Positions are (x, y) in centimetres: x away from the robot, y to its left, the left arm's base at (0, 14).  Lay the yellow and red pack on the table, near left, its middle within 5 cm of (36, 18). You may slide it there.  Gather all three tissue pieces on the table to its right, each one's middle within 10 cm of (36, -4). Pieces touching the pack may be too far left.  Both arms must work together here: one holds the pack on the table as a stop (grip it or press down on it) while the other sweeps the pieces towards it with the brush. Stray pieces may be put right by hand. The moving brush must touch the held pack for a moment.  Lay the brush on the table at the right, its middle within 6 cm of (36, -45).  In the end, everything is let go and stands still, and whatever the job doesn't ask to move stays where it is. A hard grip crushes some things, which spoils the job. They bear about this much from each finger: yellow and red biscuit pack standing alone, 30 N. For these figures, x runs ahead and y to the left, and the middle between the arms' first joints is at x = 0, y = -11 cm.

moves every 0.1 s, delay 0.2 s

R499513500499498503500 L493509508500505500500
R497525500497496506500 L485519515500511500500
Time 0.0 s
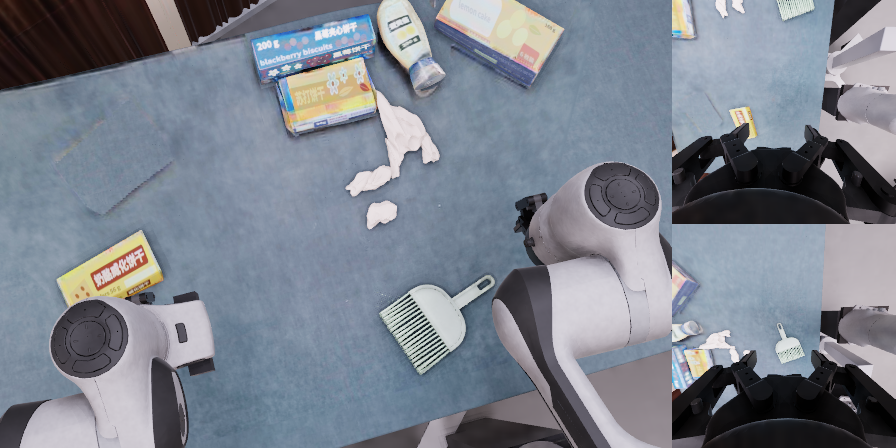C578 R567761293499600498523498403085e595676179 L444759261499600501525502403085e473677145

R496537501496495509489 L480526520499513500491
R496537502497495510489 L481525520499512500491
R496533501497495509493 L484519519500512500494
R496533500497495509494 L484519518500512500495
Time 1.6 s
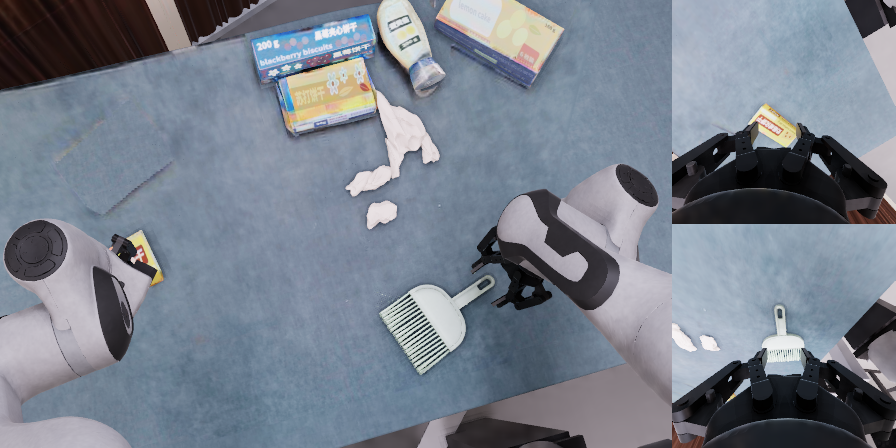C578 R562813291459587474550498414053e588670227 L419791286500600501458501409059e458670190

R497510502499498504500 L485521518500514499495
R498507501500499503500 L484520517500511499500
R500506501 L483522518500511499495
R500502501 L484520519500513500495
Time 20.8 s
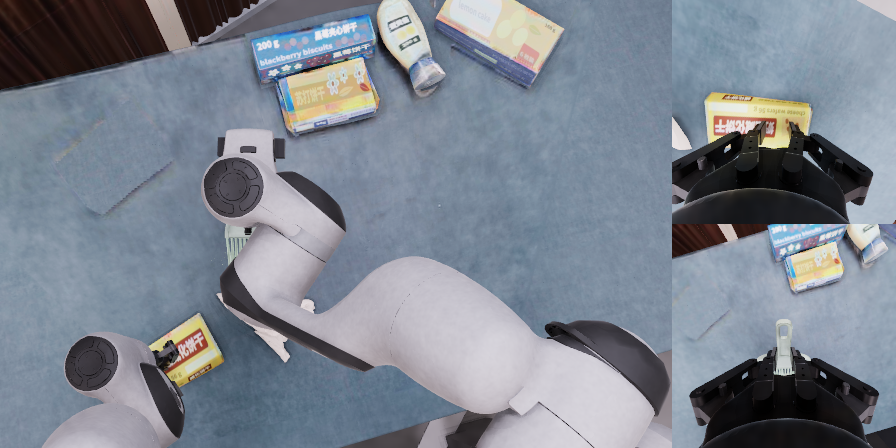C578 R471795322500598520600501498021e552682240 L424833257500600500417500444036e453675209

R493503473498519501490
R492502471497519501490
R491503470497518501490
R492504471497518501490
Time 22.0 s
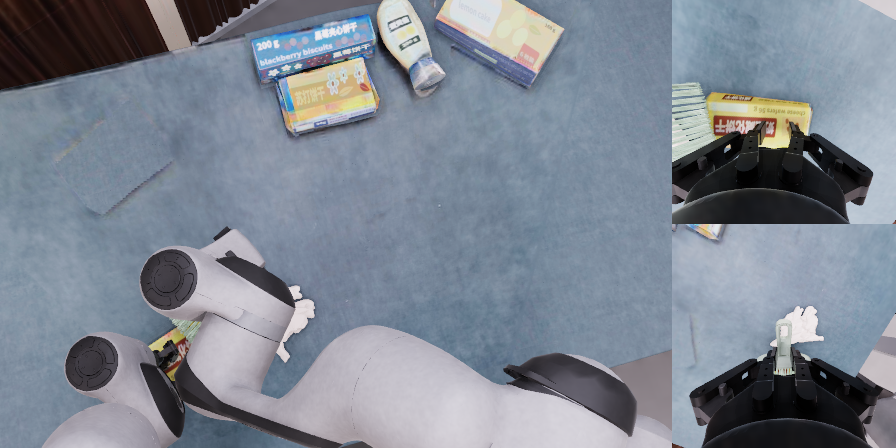C578 R459802285507600506564500423021e547682231 L424833257500600500417500444036e453675209

R504513505 L500502499
R509505507 L500502499
R512501508 L500502499
R513501508 L500502499
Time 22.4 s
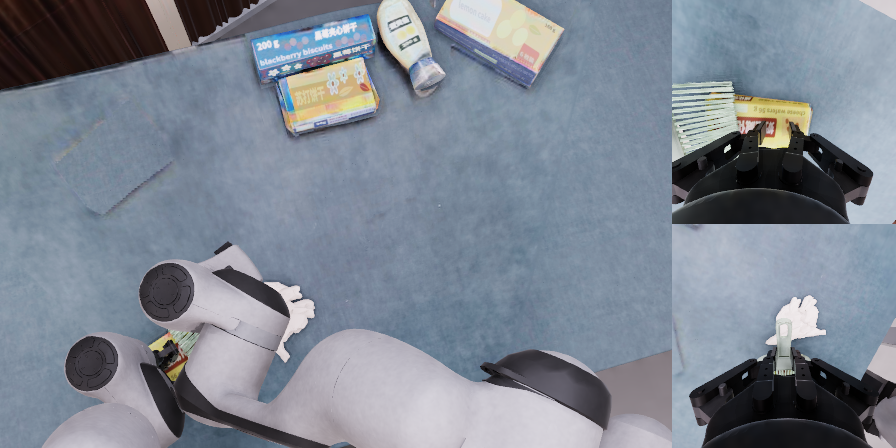C578 R458809283508600505561500421021e543684232 L424833257500600500417500444036e453675209

R512502507 L500502499
R512503507 L500502499
R513490508 L500502499
R514477509 L500502499
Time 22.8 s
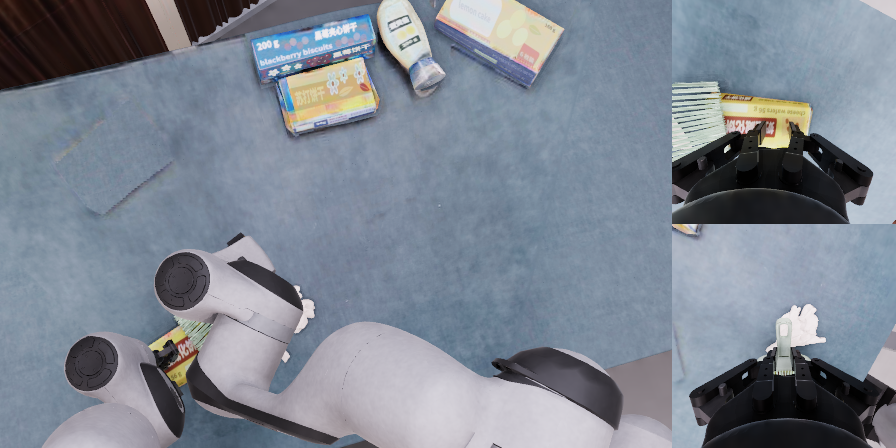C578 R462810286507600505561500421021e545683233 L424833257500600500417500444036e453675209

R521472508499500501490 L500502499
R527477507498501502490 L501502499
R530486507498501503490 L501502499
R530494506498501504490 L501502499
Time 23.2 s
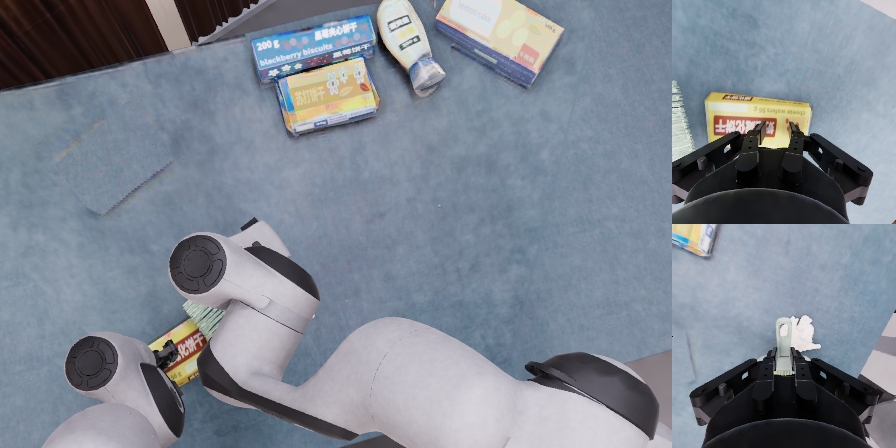C578 R469801290507600505561500421021e552679231 L424833257500600500417500444036e453675209

R531501504497501504490 L501502499
R536507505497501504490 L501502499
R523504505499501503490 L500502499
R522502503499501503490 L500502499
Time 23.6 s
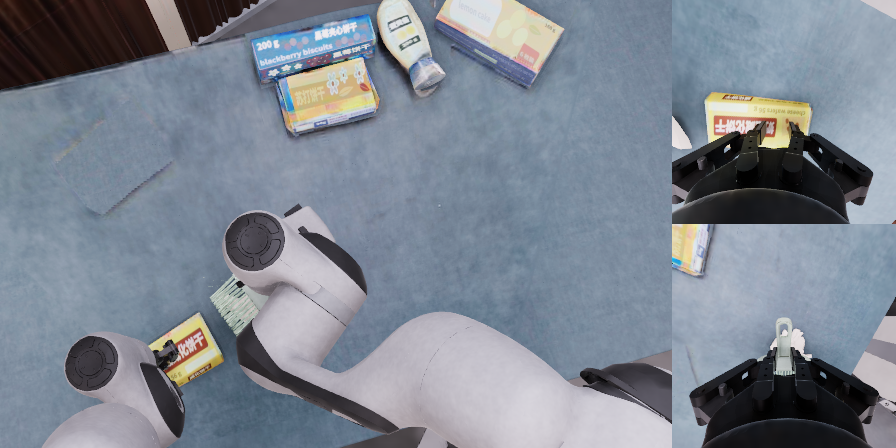C578 R482799293502600501559500419021e561675229 L424833257500600500417500444036e453675209

R526503503498501503490 L500502499
R537505507497501504490 L501502499
R526502506498500503490 L501502499
R520502502498500503490 L501502499
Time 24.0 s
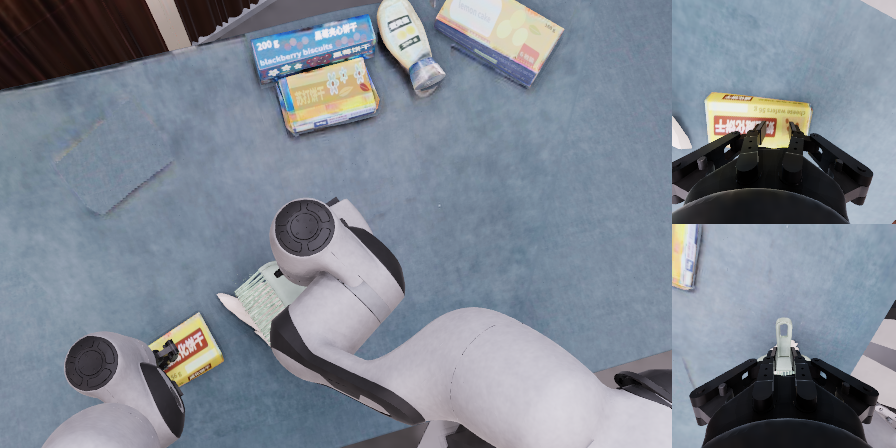C578 R494801295499600499557500418021e566673228 L424833257500600500417500444036e453675209

R524504502498501504490 L501502499
R538505507498502505490 L500502499
R527502505499501503490 L500502499
R521501503498501503490 L500502499
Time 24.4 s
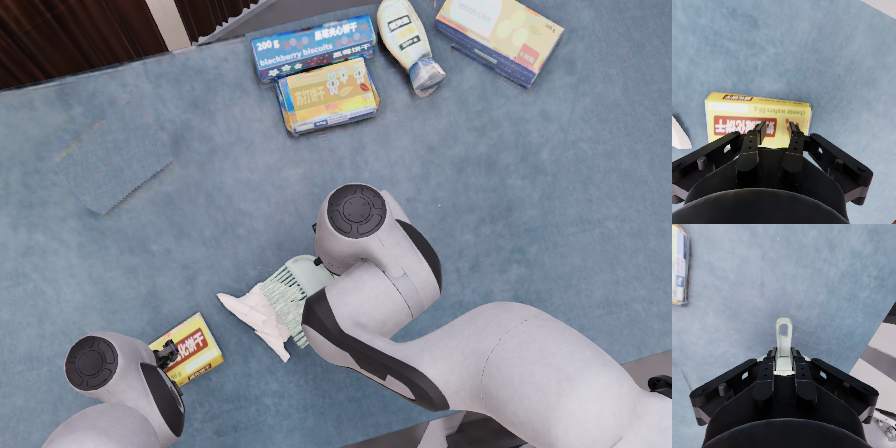C578 R505803298494600496556500417021e571672228 L424833257500600500417500444036e453675209

R523503503497501503490 L501502499
R537505507497501504490 L501502499
R526502505499501503490 L501502499
R520502502499501503490 L501502499
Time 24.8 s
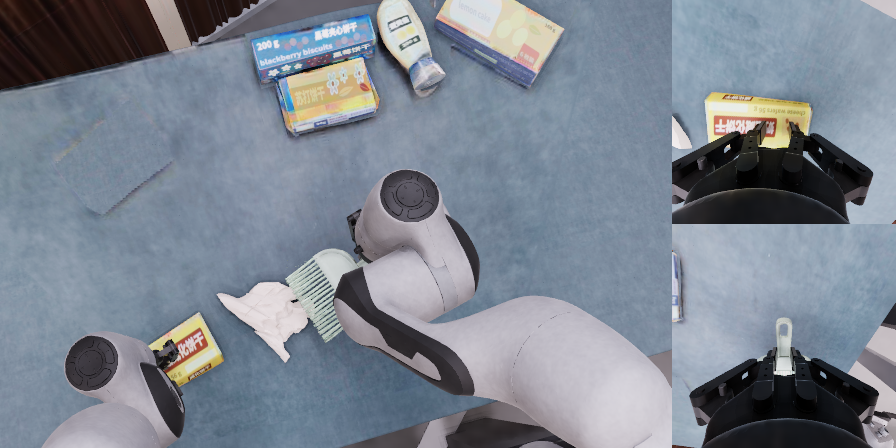C578 R517804301490599493554500416021e575671227 L424833258500600500417500444036e453675209

R525504503498501504490 L500502499
R537506506497501505490 L500502498
R526503505498500503490 L501502498
R520503502498500503490 L501502498
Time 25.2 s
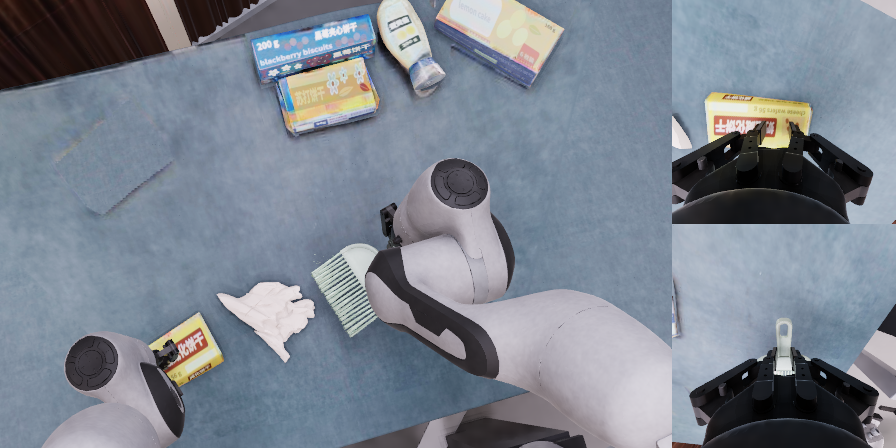C578 R526805302486599491553500415021e578671226 L424833258500600500417500444036e453675209

R523505503498500504490 L501502499
R537508506497501506490 L501502499
R525506504498501504490 L500502499
R519506503497500504490 L500502498
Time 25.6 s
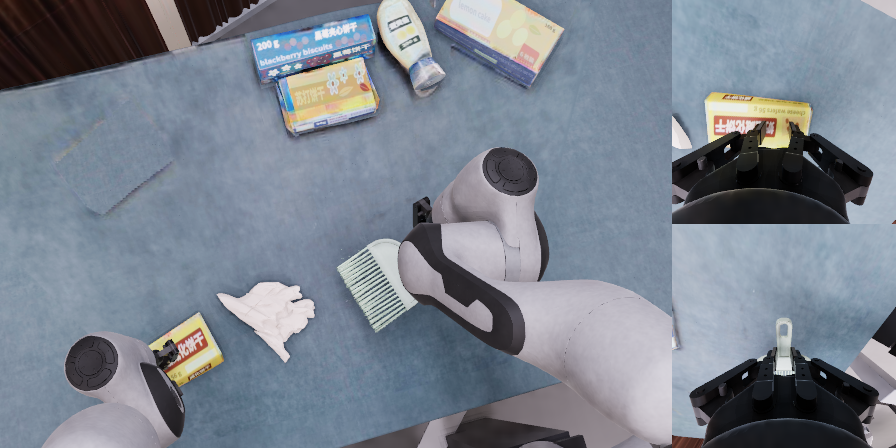C578 R540807305480597488552500414021e581671227 L424833258500600500417500444036e453675209

R523508503497499504490 L500502499
R536510506496500506490 L501502499
R525506505498500504490 L501502499
R518506503498500505490 L501502498
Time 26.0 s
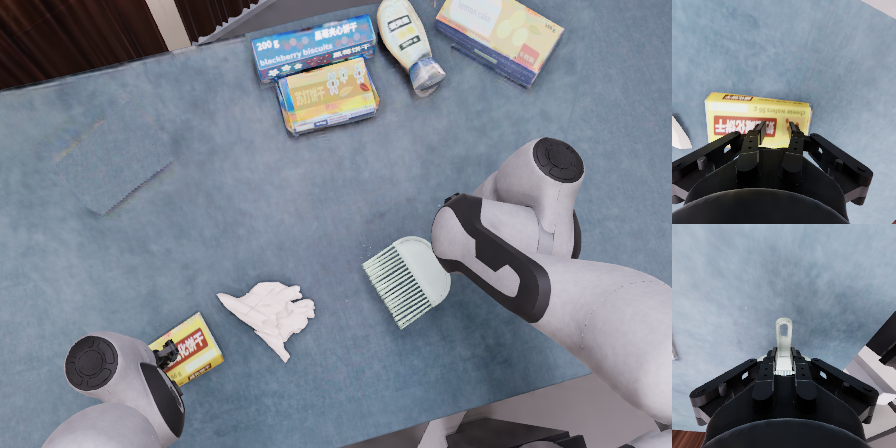C578 R551811306474595484551500414021e582671230 L424833258500600500417500444036e453675209

R522509503497500505490 L501502498
R534512504496500507490 L501502498
R525507505497500505490 L501502498
R513504504498500504490 L501502498
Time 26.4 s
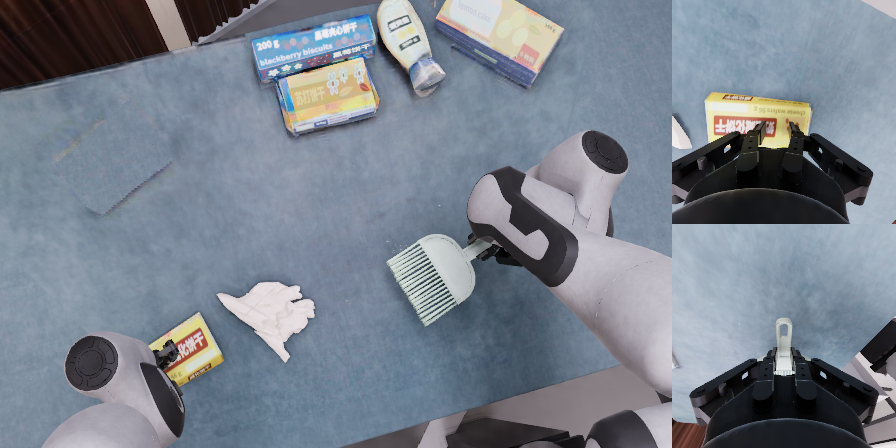C578 R562814308468593481551500414021e582673235 L424833258500600500417500444036e453675209

R511505502498499503490 L501502498
R517506502498500503490 L500502498
R515505503499500503490 L500502498
R508503502499500503490 L501502499
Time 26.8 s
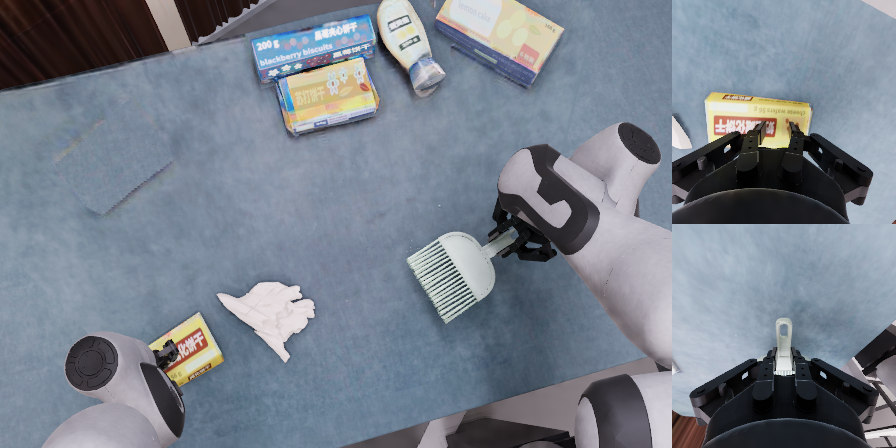C578 R570816309463590477551499414021e581674240 L424833258500600500417500444036e453675209

R505503501 L501502499
R507503501499500502490 L501502499
R507502501 L501502499
R506502501499499502490 L501502498
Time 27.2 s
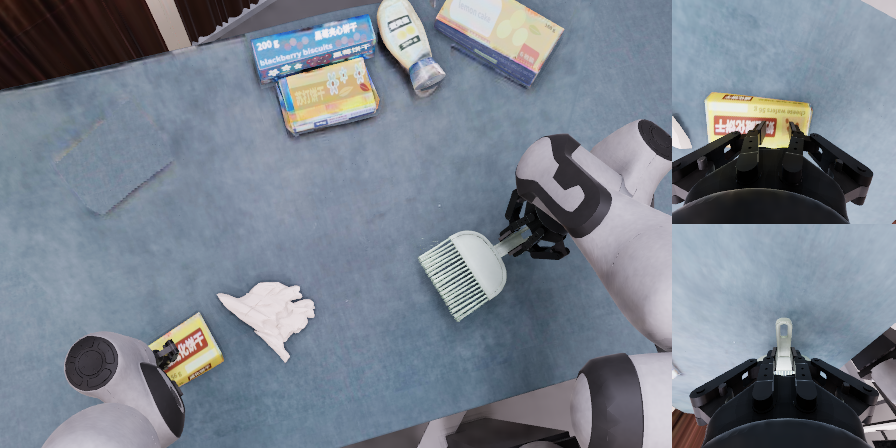C578 R574818310461589476551499414021e581676244 L424833258500600500417500444036e453675209

R506502501 L500502498
R504502501 L501502498
L501502498
L501502499
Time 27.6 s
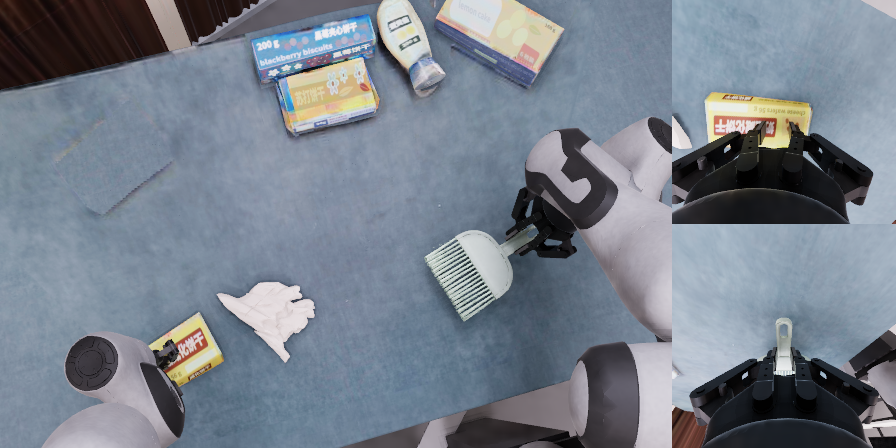C578 R576819310460588475552499414021e581677246 L424833258500600500417500444036e453675209

L501502499
L501502498
L500502498
L500502498
L501502499
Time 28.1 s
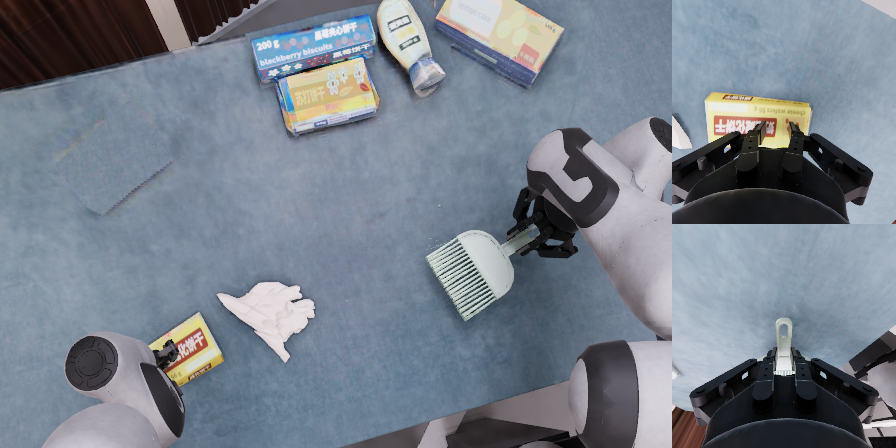C578 R577819310459588475552500414021e581677247 L424833258500600500417500444036e453675209

L501502499
L501502499
L501502498
L501502498
L501502498
L501502498
R509505502500500501490 L500502498
R519511503 L500502498
R529517504499501501490 L501502498
R530518505 L501502499
R523514505 L501502499
R519514504500499501490 L500493499
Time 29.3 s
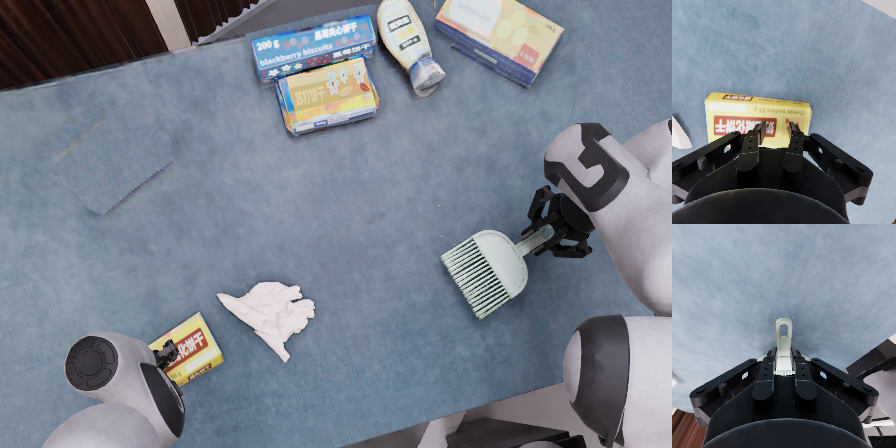C578 R584823311458587475551500414021e581680252 L424833258500600500417500444036e453675209

R517514503 L500483498
R511514503 L497470498
R504512502 L494462498
R497505501 L494475498
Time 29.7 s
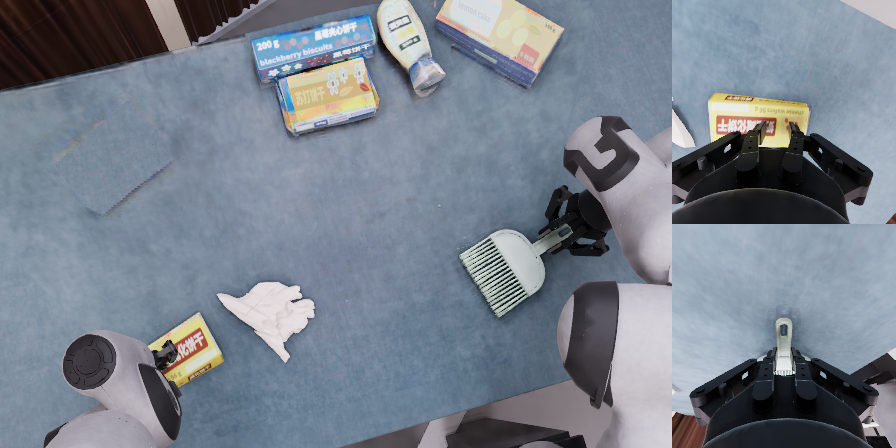C578 R593830313458587474552500414021e582685260 L424829257501600499417500444036e454674204

R499502501500500500527 L493477498
R501500500500501500527 L490474498
R501500500500501500526 L488468498
R501500500500500500518 L488468496
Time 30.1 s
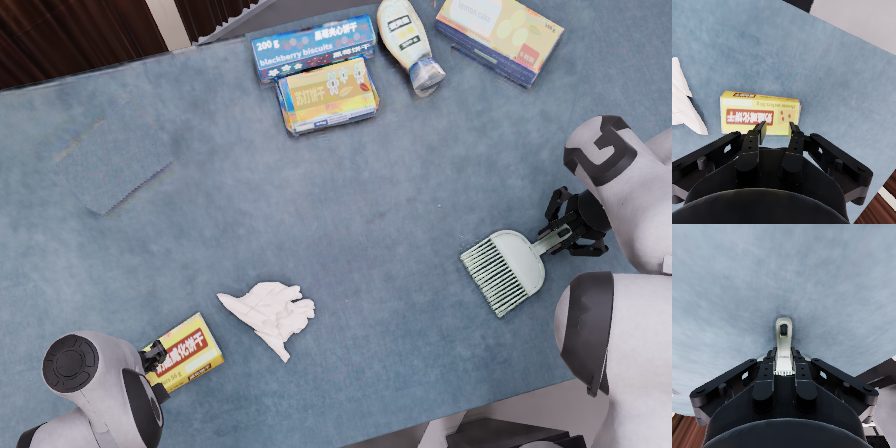C578 R593832313457586474552500414021e582687262 L422820256501600499417500444036e456670192

R501500500500500499510 L491473496
R503490501500500499505 L494482499
R505481502 L496491499
R507468503500500500509
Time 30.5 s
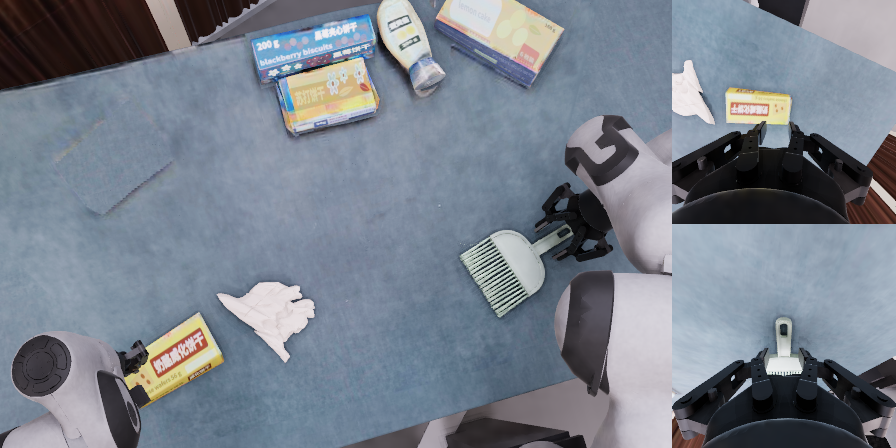C578 R593832313457586474551500414047e582687262 L417808255501600499417500444036e460669179

R508464503500500500507
R507474502 L499498501
R505478502499500499506 L499498501
R505481501499499499506
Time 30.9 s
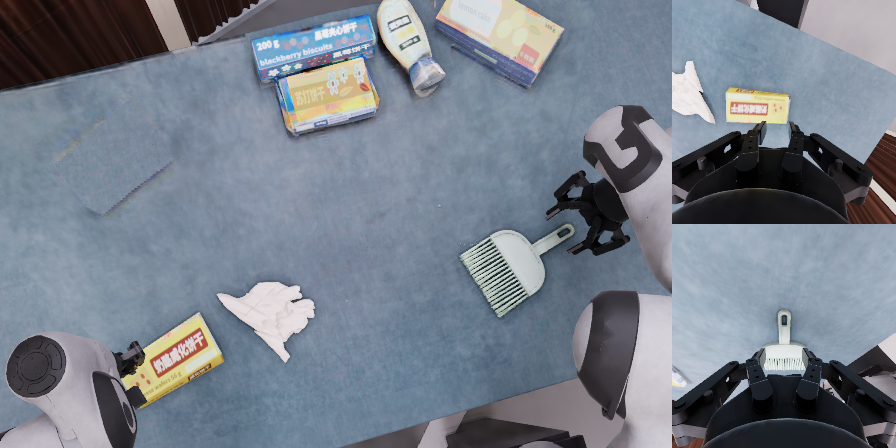C578 R596820315456586475551501414058e584682255 L417807255501600499417500444036e460669177

R505477502
R505480501
R503490499
R502494499499500499505
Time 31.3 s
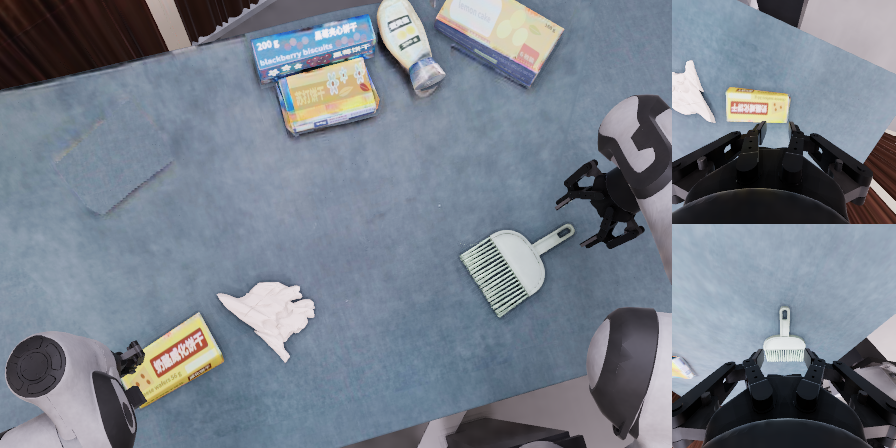C578 R598813317457587475552501414064e586679251 L417806255501600499417500444036e460669177

R502492500499500499505
R502490501
R502490500
R502493499
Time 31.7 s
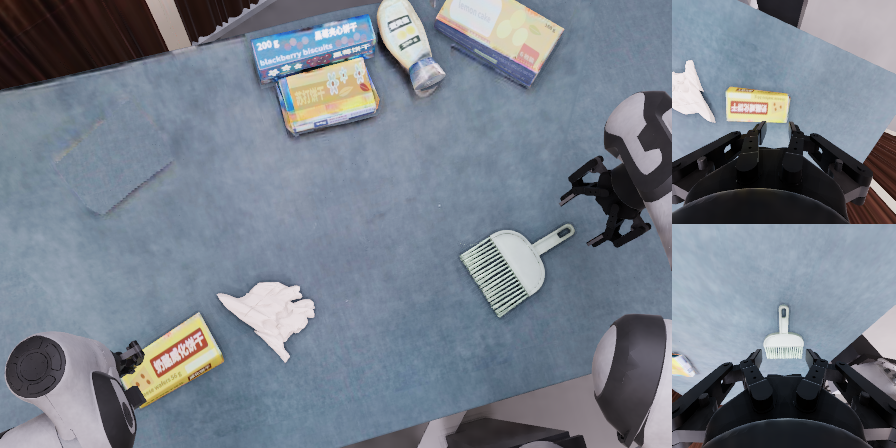C578 R599809317457587474552500414069e587678249 L416806255500600500417500444036e460669176

R502493499
R502492500
R502495499
R501498499
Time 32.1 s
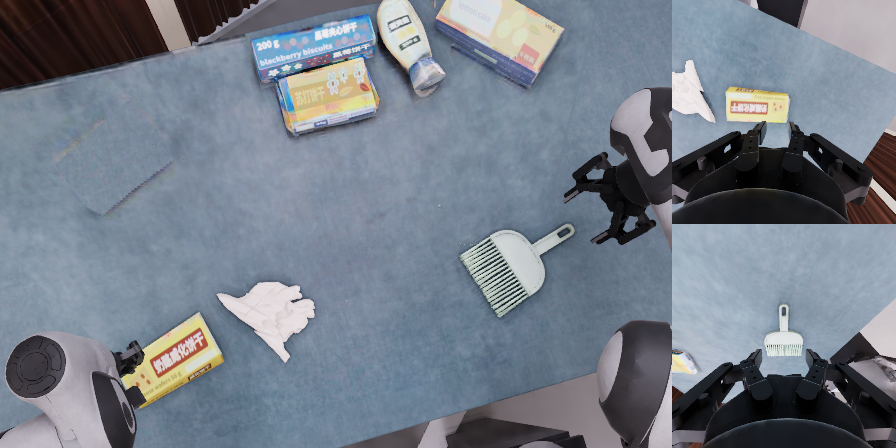C578 R600806317457587474552500414069e588677247 L416806255500600500417500444036e460669176

hold
hold
hold
hold
hold
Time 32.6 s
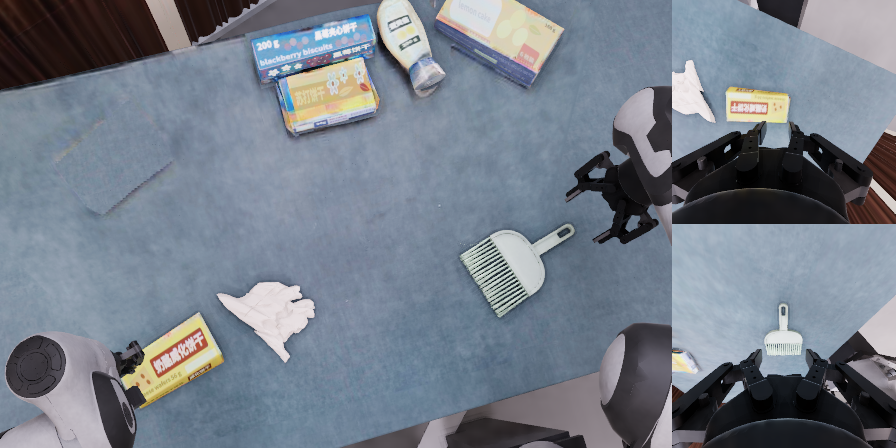C578 R600805317457587474552500414069e588677247 L416806255500600500417500444036e460669176

hold
hold
hold
hold
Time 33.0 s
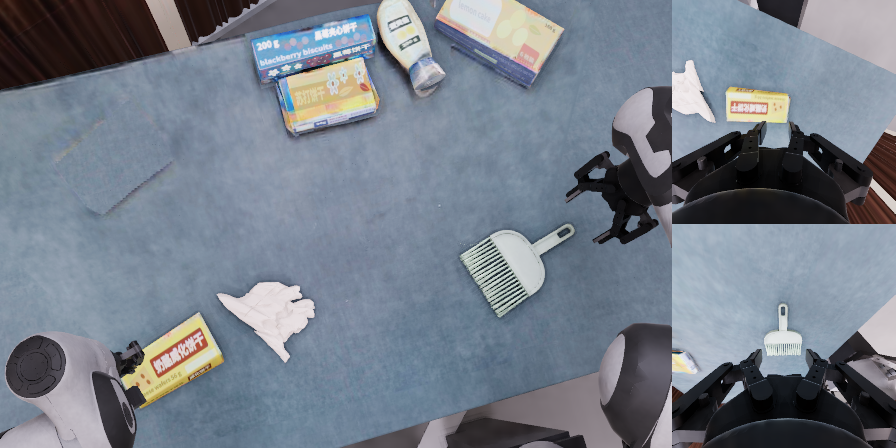C578 R600805317457587474552499414069e588677246 L416806255500600500417500444036e460669176

hold
hold
hold
hold
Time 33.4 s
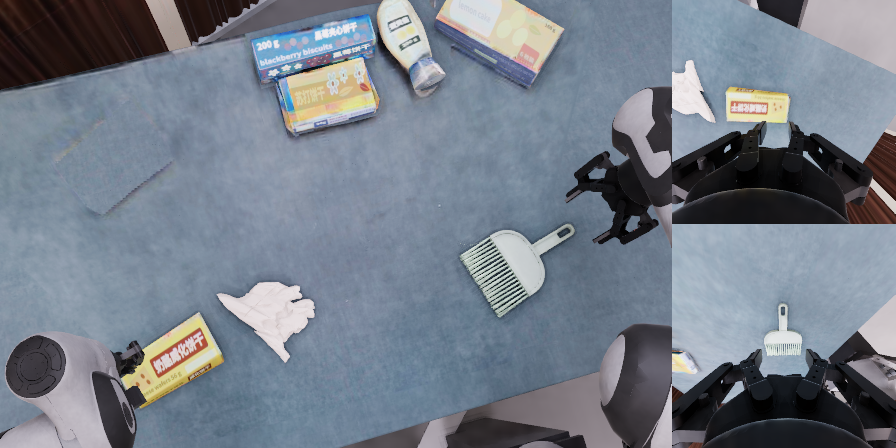C578 R600805317458587474552499414069e588677246 L416806255500600500417500444036e460669176

hold
hold
hold
hold
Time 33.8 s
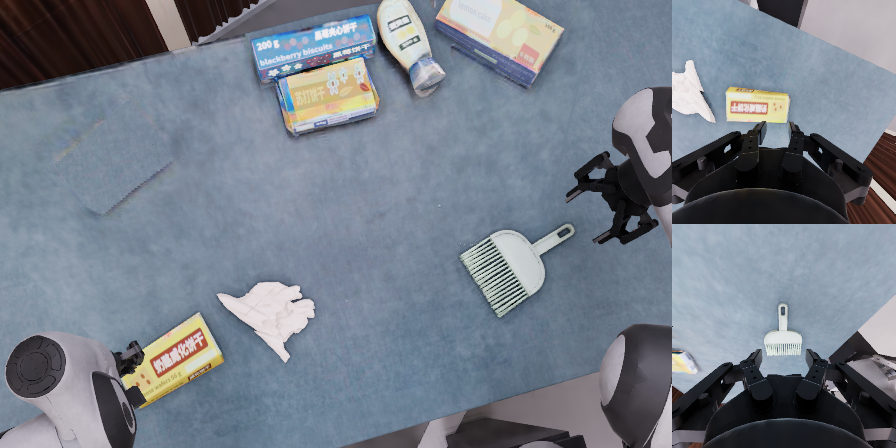C578 R600805317458587474552499414069e588677246 L416806255500600500417500444036e460669176

done
